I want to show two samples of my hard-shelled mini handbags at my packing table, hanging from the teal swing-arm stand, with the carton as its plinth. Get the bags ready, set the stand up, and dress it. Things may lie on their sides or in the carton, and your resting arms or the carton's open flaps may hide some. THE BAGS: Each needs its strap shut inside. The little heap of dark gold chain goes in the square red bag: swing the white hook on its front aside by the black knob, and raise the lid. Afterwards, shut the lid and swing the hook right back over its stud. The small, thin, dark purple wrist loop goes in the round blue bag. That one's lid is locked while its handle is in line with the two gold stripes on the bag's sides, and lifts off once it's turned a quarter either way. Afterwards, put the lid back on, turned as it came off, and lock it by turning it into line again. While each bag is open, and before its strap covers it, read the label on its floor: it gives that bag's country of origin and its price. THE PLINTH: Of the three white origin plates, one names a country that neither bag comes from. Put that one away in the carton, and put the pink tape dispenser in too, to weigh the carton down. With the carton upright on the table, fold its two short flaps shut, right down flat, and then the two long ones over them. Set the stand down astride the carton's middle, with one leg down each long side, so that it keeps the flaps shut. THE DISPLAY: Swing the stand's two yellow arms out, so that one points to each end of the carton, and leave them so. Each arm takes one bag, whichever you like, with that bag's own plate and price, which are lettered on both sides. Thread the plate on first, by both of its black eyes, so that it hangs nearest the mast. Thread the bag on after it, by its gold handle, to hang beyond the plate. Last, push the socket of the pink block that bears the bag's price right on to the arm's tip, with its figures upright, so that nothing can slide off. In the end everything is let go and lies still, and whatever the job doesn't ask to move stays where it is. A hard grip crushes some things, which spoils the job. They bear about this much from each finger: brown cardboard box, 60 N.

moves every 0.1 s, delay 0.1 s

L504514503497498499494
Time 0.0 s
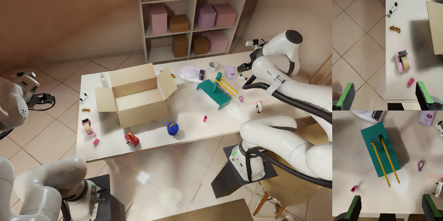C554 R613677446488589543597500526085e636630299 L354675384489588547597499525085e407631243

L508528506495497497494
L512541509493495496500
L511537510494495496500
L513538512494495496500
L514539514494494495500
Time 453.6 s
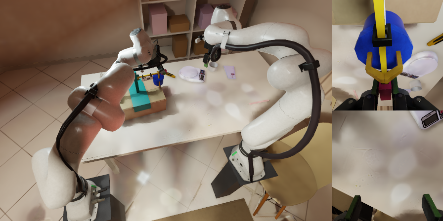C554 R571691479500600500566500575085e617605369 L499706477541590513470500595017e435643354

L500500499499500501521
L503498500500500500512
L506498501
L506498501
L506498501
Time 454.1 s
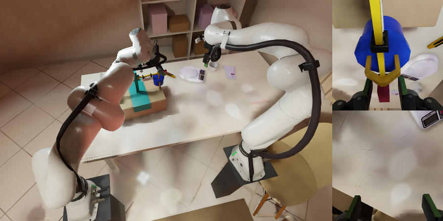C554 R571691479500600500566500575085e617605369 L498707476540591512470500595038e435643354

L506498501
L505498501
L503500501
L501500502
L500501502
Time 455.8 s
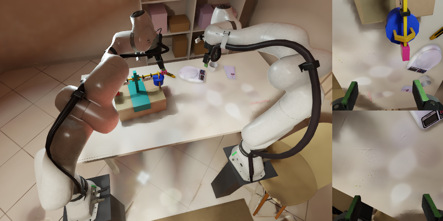C554 R571691479500600500566500575085e617605369 L497681461530595511479495598082e432630343

L472496443497509506500
L470498442496510506500
L468500442496510505500
L467502442496510505500
L467504442496510505500
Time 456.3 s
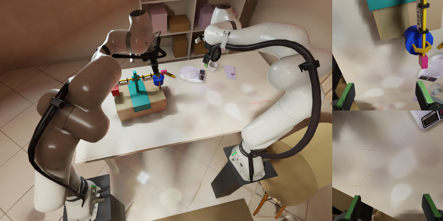C554 R571691479500600500566500575085e617605369 L489676445519598508486494599085e427619329

L468505443497511504500
L470507444497510503500
L471508444496509503500e433472479
L473510443495509502500e420477490
L474511443495509502500
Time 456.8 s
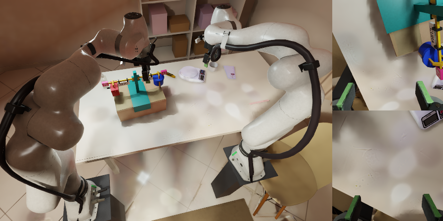C554 R571691479500600500566500575085e617605369 L477674429508599507497493600085e413610320

L477512445495508502500
L484511454495507500500e424495510
L488511456494507499500e434500512
L490513459494506500500
L489515462493506501500
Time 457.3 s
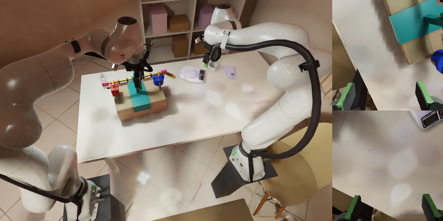C554 R571691479500600500566500575085e617605369 L469673417503600506504493600085e391606319

L490515466494505501500
L492514470495504502500
L494513473495504502500
L494513476495504502500
L494513478496504502500
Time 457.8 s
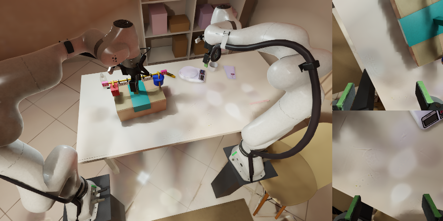C554 R571691479500600500566500575085e617605369 L466673410503600504508496600085e380606321

L493513479496503503500
L493513479496503503500
L495513481496503502500
L497513484496502502500
L498513486497502502500
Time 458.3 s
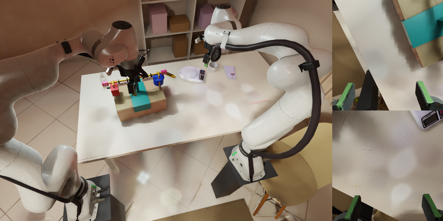C554 R571691479500600500566500575085e617605369 L464673407502600503510497599085e377607321

L498513487497502502500
L498513488497502502500
L498513488497502502500
L499512490497502502500
L500508493
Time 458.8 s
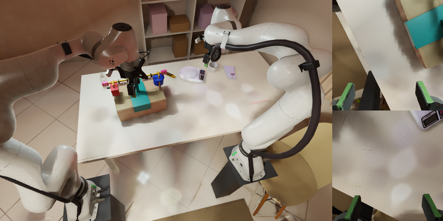C554 R571691479500600500566500575085e617605369 L464675405501600502511498599085e376607321

L500503496
L501500498
L502499499
L502498500
L502499500
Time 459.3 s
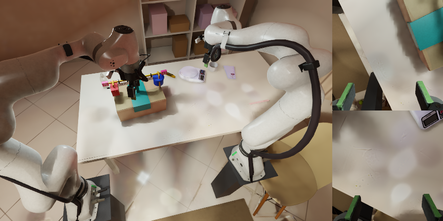C554 R571691479500600500566500575085e617605369 L463676403499600500511500599085e376607321

hold
hold
hold
hold
hold
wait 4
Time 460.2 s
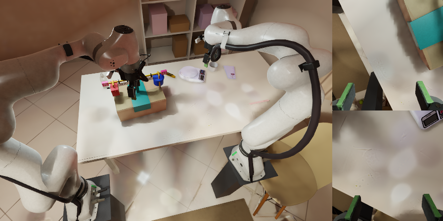C554 R571691479500600500566500575085e617605369 L464676403500600500512500599085e375607321

hold
hold
hold
hold
hold
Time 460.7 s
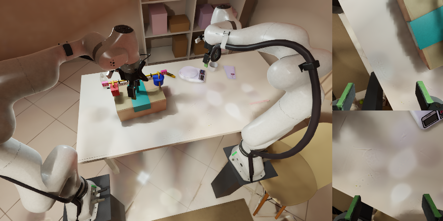C554 R571691479500600500566500575085e617605369 L464676403500600500512500599085e376607321

hold
hold
hold
hold
hold
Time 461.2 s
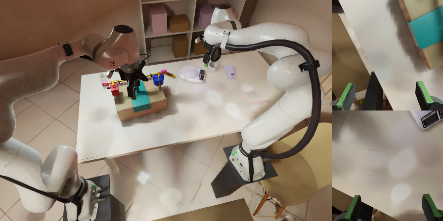C554 R571691479500600500566500575085e617605369 L464676403500600500512500599085e376607321

done
